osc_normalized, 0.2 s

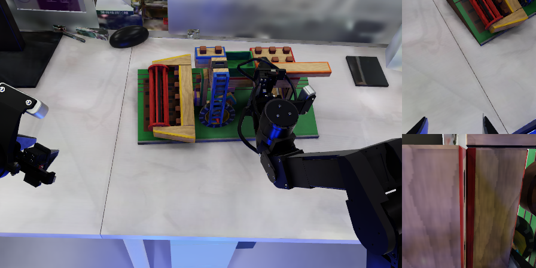R 554 -114 143, 100 8 2, 2 1 -100, 79. L 283 264 202, 65 -28 -71, -40 -92 -1, 44. Camera -10 8 700, 57 0 -82, 7 -100 5

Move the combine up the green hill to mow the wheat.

[0.001, -0.002, 0.019, 0.012, -0.012, -0.004, -1.00, 0.000, 0.000, 0.000, 0.000, 0.000, 0.000, -0.01]
